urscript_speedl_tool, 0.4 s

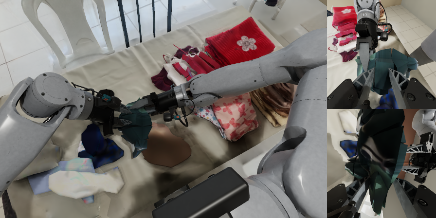R -101 609 253, -96 18 -22, -17 -98 -3, 45. L -114 571 209, 60 79 11, 18 0 -98, 32. Camera 824, 0 92 39, 100 0 0

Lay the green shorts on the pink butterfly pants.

speedl(in_tool([-0.002, -0.002, -0.028, 0.01, -0.04, 0.00]), a=5) # right
rq_move(255) # right
speedl(in_tool([-0.068, 0.005, -0.097, 0.07, -0.01, -0.17]), a=5) # left
rq_move(158) # left
